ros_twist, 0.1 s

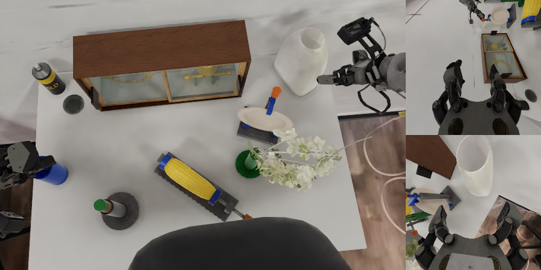R 559 -359 197, 48 41 -78, 45 -87 -18, 119. L 368 325 300, 34 -94 0, 0 0 -100, 60. Camera 188 12 975, 28 -3 -96, -9 -100 0

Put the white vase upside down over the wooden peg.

right_twist: {linear: {x: 0.019, y: 0.018, z: 0.008}, angular: {x: -0.05, y: -0.01, z: 0.06}}
right_gripper: {position: 0.120}
left_twist: {linear: {x: 0.000, y: 0.000, z: 0.000}, angular: {x: 0.00, y: 0.00, z: 0.00}}
left_gripper: {position: 0.060}
